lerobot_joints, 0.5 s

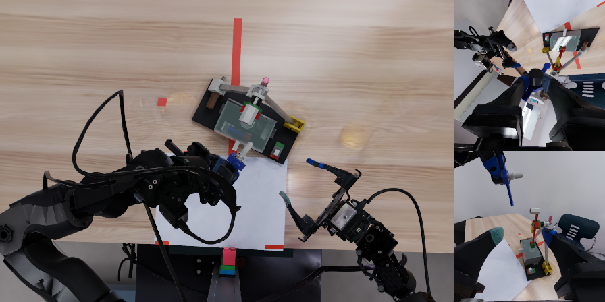R joints -17 54 -24 93 20 22 48, 245 -108 249, 59 80 13, 79 -60 9, 69. L joints -84 -47 70 115 71 -30 -70, 251 16 334, 10 -53 -84, 60 70 -38, 22. Camera 222 20 1209, 7 0 -100, 4 -100 0
{"right_j1.pos": -16.8, "right_j2.pos": 54.3, "right_j3.pos": -23.5, "right_j4.pos": 92.9, "right_j5.pos": 20.2, "right_j6.pos": 21.8, "right_j7.pos": 48.2, "right_grip.pos": 74, "left_j1.pos": -83.7, "left_j2.pos": -47.3, "left_j3.pos": 69.9, "left_j4.pos": 115.2, "left_j5.pos": 71.3, "left_j6.pos": -29.5, "left_j7.pos": -70.0, "left_grip.pos": 23}

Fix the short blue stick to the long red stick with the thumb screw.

{"right_j1.pos": -10.9, "right_j2.pos": 51.0, "right_j3.pos": -26.2, "right_j4.pos": 77.2, "right_j5.pos": 17.6, "right_j6.pos": 28.5, "right_j7.pos": 57.6, "right_grip.pos": 75, "left_j1.pos": -83.7, "left_j2.pos": -47.3, "left_j3.pos": 69.9, "left_j4.pos": 115.2, "left_j5.pos": 71.3, "left_j6.pos": -29.5, "left_j7.pos": -70.0, "left_grip.pos": 0}
